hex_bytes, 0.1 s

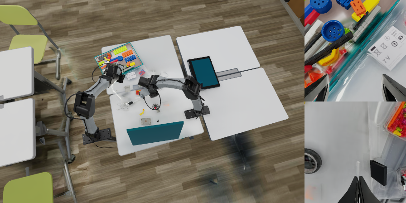R 14 1096 397, -5 100 0, -41 -2 91, 3. L -246 1080 554, 14 81 57, 93 10 -36, 70. Camera 1160, 2 96 29, 100 -2 0

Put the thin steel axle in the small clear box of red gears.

7C192B8027FB8428CAFFF75392D7587977A48ED463
